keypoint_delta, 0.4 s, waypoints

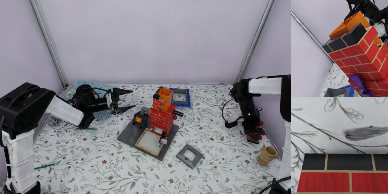R 499 626 505, 46 86 -20, 34 3 94, 91. L -64 470 551, 98 -7 18, 19 62 -76, 61. Camera 678, 0 64 77, 100 1 0

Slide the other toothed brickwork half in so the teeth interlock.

R504503501499503501503497509 L500500500501502496499497503
